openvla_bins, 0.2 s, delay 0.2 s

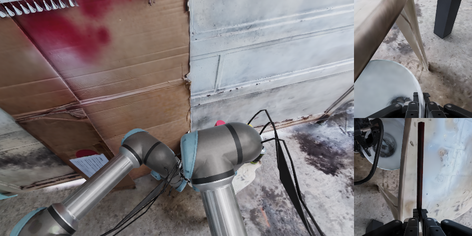R 197 358 1077, 46 55 69, 77 -64 0, 7. L 87 448 1262, 50 73 47, -68 66 -31, 10. Camera 1663, -6 -56 -82

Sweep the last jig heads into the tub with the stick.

128 128 127 129 128 128 0 128 128 128 128 128 128 0
